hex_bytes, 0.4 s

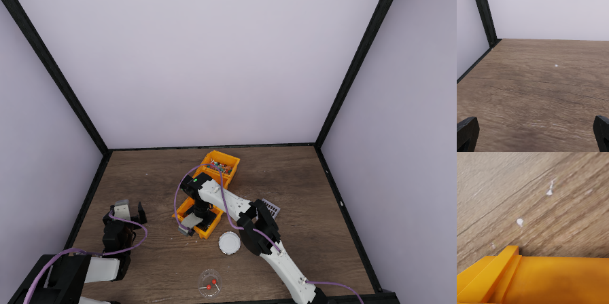R -103 847 342, -11 95 -30, -84 7 54, 22. L -384 775 395, -26 23 94, 97 5 26, 87. Camera 873, 1 75 66, 100 -1 0

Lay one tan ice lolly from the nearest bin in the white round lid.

7C67F188D8597E4806BAB800800800800800800000
